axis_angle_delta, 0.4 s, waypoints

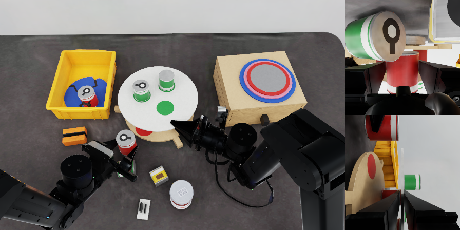R 357 -6 100, 46 89 0, 4 -2 100, 4. L 316 124 57, 80 -51 -33, 54 84 0, 49. Camera 6 -3 734, 51 0 -86, -1 -100 -1

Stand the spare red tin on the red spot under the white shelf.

right position: 0.0 0.0 0.0; rotation: -0.22 -0.18 -0.96 0.2; gripper: 0.0
left position: 2.1 -1.3 0.3; rotation: -0.86 -0.51 0.06 1.7; gripper: 0.5
